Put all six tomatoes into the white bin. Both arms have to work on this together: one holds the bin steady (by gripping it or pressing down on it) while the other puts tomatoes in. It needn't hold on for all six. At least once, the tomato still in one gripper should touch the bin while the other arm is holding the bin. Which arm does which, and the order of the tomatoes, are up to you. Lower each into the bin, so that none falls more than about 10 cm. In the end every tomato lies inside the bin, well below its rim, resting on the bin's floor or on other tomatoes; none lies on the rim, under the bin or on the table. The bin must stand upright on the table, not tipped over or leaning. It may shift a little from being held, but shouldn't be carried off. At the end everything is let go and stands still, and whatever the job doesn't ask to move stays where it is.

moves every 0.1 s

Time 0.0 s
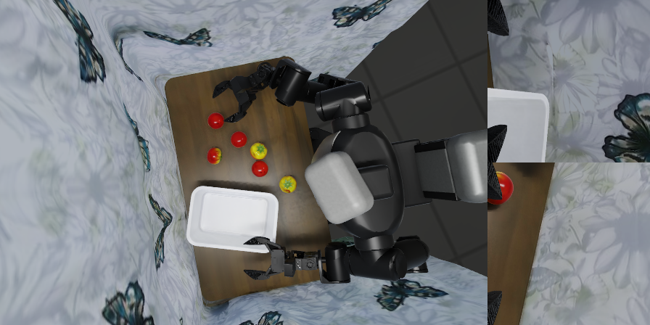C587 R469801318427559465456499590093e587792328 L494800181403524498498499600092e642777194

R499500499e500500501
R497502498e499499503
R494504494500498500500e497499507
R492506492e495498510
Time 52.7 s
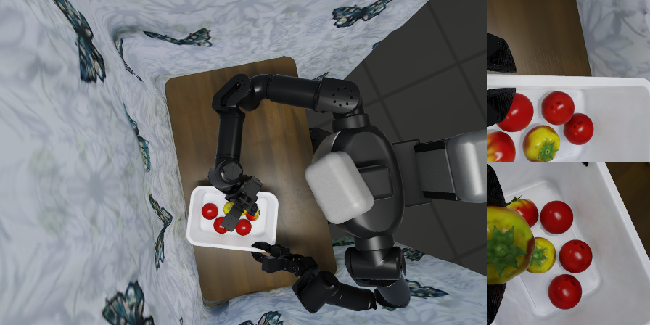C587 R490812225488596475415503553071e498748317 L507822184433574507510500600015e621774151

R459542485507510497500e497500463
R461546490507510498500
R470547495505508498500
R477546498504506498500
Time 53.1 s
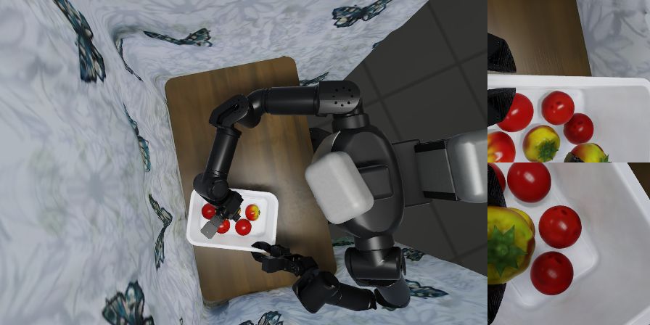C587 R476830221487598484422500562071e499750304 L507822184433574507510500600015e621774151

R483539501503505498500
R488534501502503498500
R493527501
R496521500
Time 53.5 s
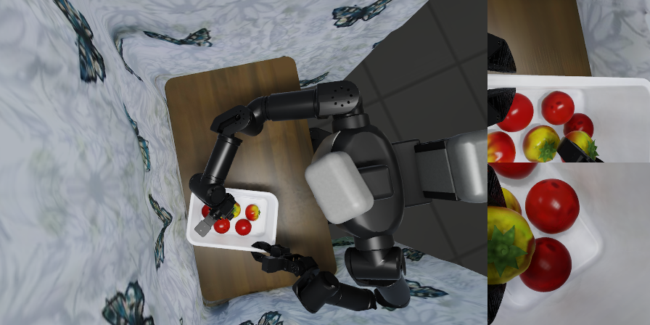C587 R471843221489598487424500565071e500752298 L507822184433574507510500600015e621774151

R498514499
R499509500
R499504500500500500519
R500501500501500500519
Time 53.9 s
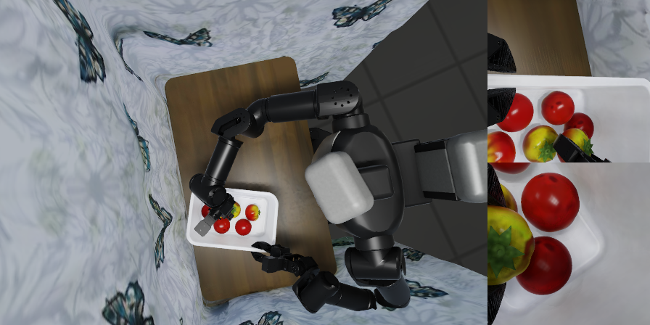C587 R471846221489598487424500565078e501753297 L507822184433574507510500600015e621774151

R500500500500500500516
R500500500500500500507
R500500500
hold
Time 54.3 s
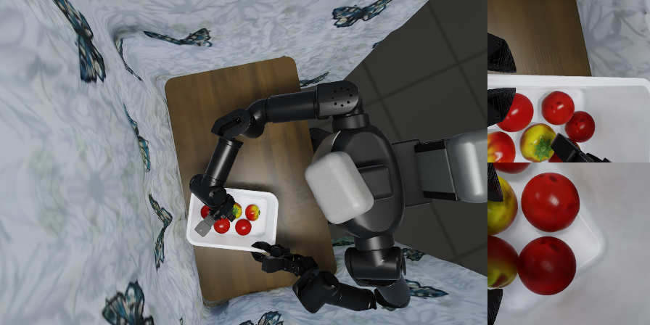C587 R471846221488599487424500565090e501753296 L507822184433574507510500600015e621774151

hold
hold
R500492501
R501484501
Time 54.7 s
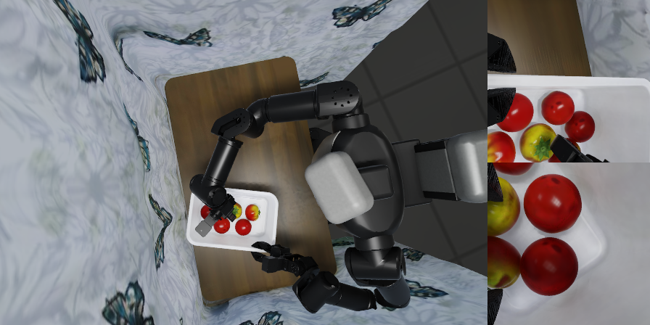C587 R471845222489599488424499565090e501752297 L507822184433574507510500600015e621774151

R499470500
R499462500
R498451502498502502500 L500500500500500500540
R498445505496503504500 L500500500500500500540
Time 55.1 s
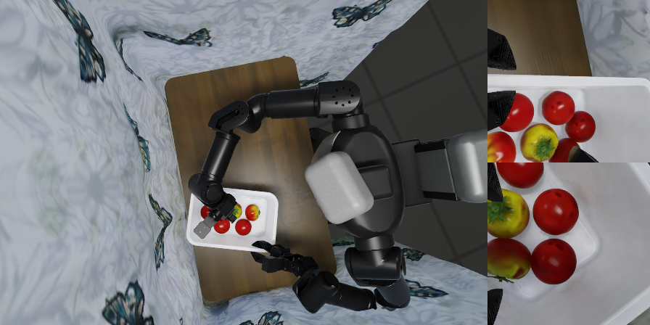C587 R472829223487598487425499567090e499749303 L507822184433574507510500600031e621774151

R498445515495503505500 L500500500500500500540
R500449524494504506500 L500500500500500500524
R501456534493505507500 L500500500500500500513
R504462540493505508500 L500500500500500500505
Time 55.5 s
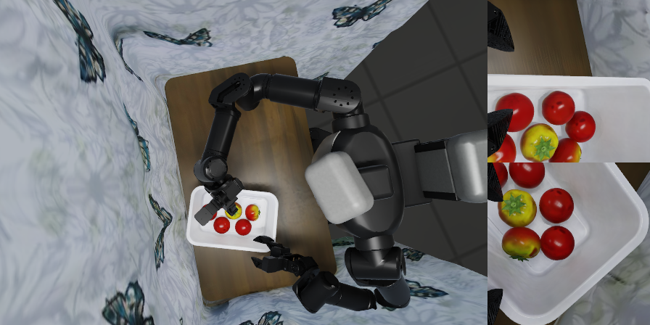C587 R472809234477595480430498572090e499746322 L507822184433574507510500600063e620774151

R506469547494505507500 L500489500
R508473548494504506500e520486565 L501478500
R507479546495504505500e522483558 L499461497e488495488
R506483543497503505500 L502453496e487487480
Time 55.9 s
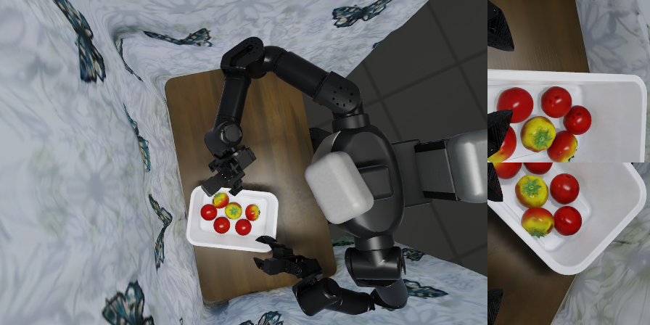C587 R475800252469592475435499576090e506742346 L509812185435575508510498599064e618773148

R504489532498501503500 L503459493
R503492524 L502467494
R501495513 L501482497
R500497504 L499492498
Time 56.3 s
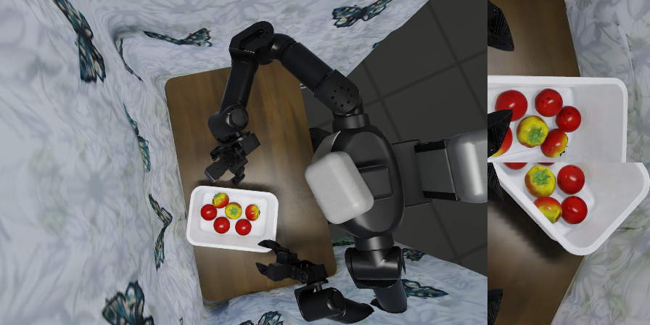C587 R475797261467591474435498576090e511739355 L510802184434575507510500600064e615769143

L499497499
L499498500
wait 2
Le497512509
Le493523518
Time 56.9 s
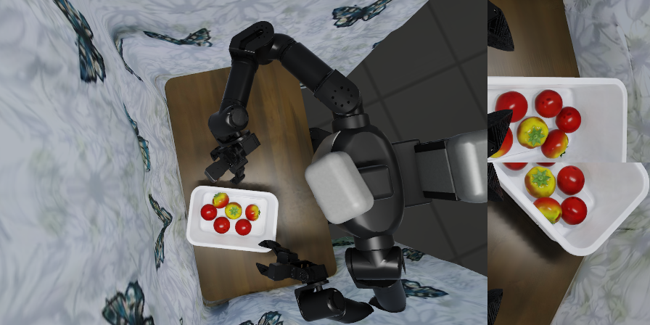C587 R476797260467591474435499576090e511739355 L510802184434575506510501599064e615771145

L498499500e490528524
Le488528525
Le485529528
L499500502e482530531
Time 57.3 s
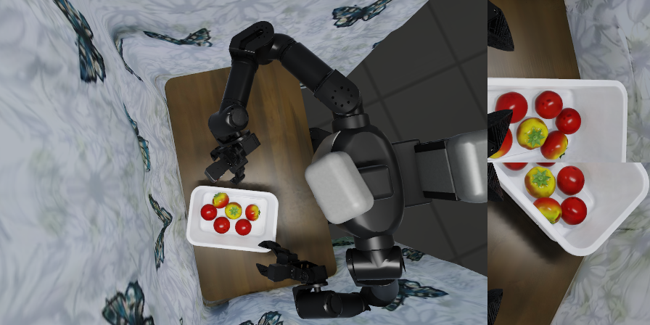C587 R476797260467591474435499576090e511739355 L511802183434575506509500600064e611779152

L498499502e480530534
L498498503e482523528
L497498503
L498498501
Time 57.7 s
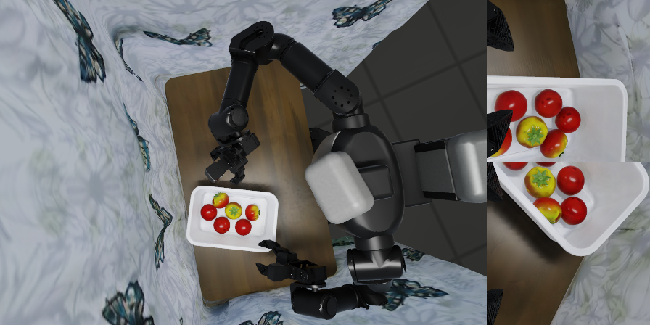C587 R476797260467591474435499576090e511739355 L510802184434575507509499600064e608785158

L499498500
hold
hold
hold
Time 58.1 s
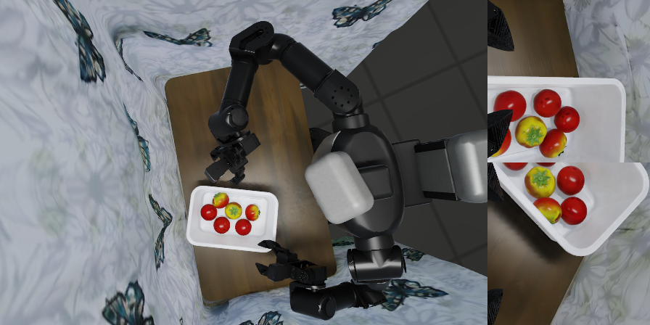C587 R476797260467591474435499576090e511739355 L510802184433574507510500600064e606786160

hold
hold
hold
hold
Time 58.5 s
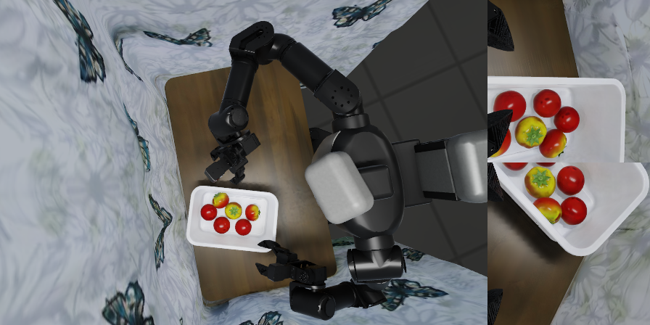C587 R476797260467591474435499576090e511739355 L510802184433574507510500600064e606787161

L498497503503496501500e502505510
L495491508509488504500e506514532
L493486512514482507500e509519549
L496488509512483505500e509515544
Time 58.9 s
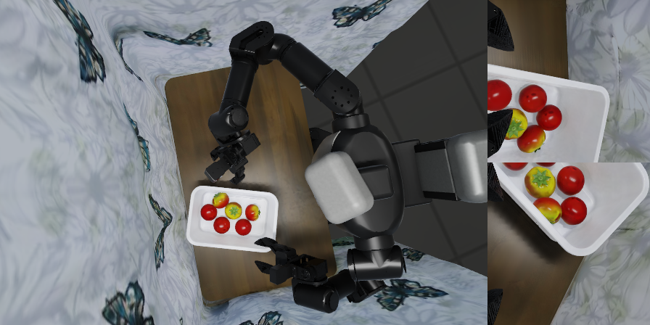C587 R476797260467591474435499576090e511739355 L508798187428570503492487599064e608791171

L500494504506492502500e504506521
L500498502
hold
hold
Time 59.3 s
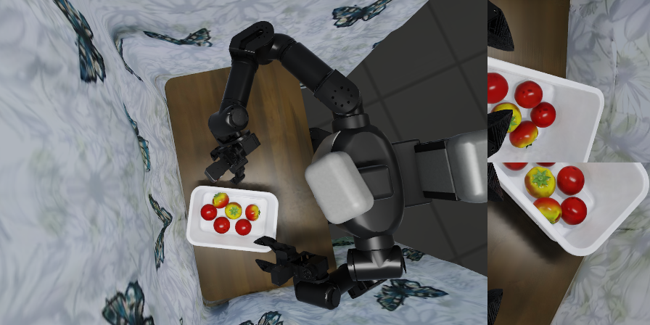C587 R476797260467591474435499576090e511739355 L508798188428569503489484598064e608793176

hold
hold
hold
hold
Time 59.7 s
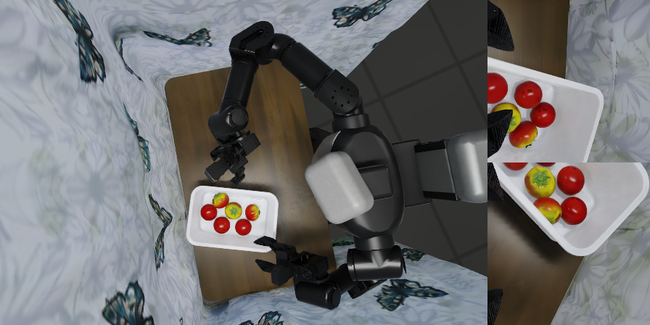C587 R476797260467591474435499576090e511739355 L508797188427569503489484598064e608792176

hold
hold
hold
hold
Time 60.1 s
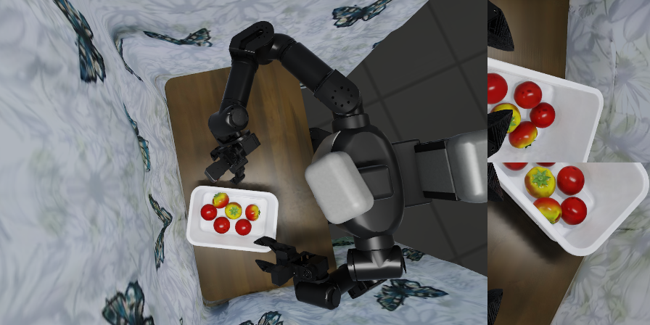C587 R476797260467591474435499576090e511739355 L508797187427569503488484598064e609792176

hold
hold
hold
hold
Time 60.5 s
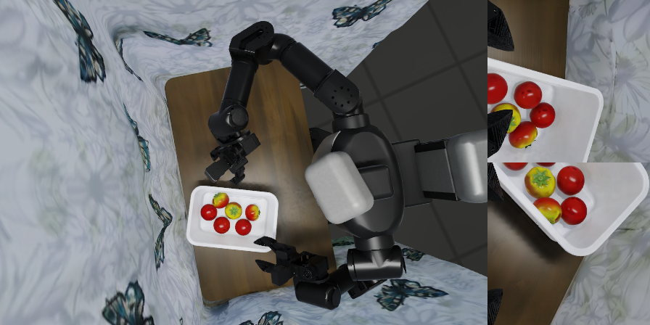C587 R476797260467591474435499576090e511739355 L508797187427569503488484598064e609792176

done
